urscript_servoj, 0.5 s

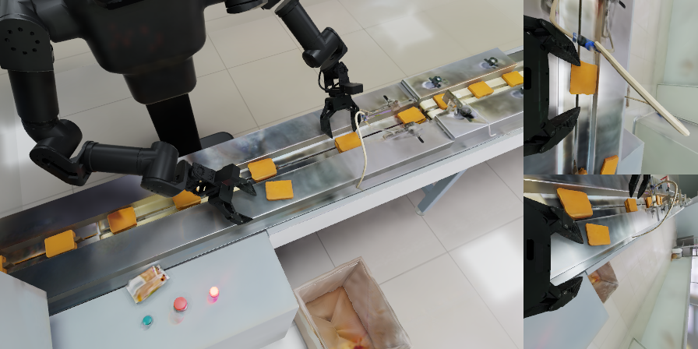R joints -11 -20 62 -101 -18 40 -2, 288 139 78, 34 64 -69, 87 -49 -3, 82. L joints 50 32 25 -77 34 -2 -32, 139 556 41, 66 -7 -74, 0 -100 10, 95. Camera 748 -39 1087, -48 21 -85, 40 92 0
servoj([-0.1984, -0.3432, 1.0907, -1.7697, -0.3220, 0.6962, -0.0432]) # right
rq_move(34) # right
servoj([0.8644, 0.5516, 0.4383, -1.3416, 0.6010, -0.0373, -0.5616]) # left
rq_move(0) # left

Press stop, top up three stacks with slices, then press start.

servoj([-0.2740, -0.1669, 1.2656, -1.5046, -0.2061, 0.5209, 0.0414]) # right
rq_move(35) # right
servoj([0.8194, 0.5762, 0.4418, -1.2580, 0.6038, -0.0567, -0.6012]) # left
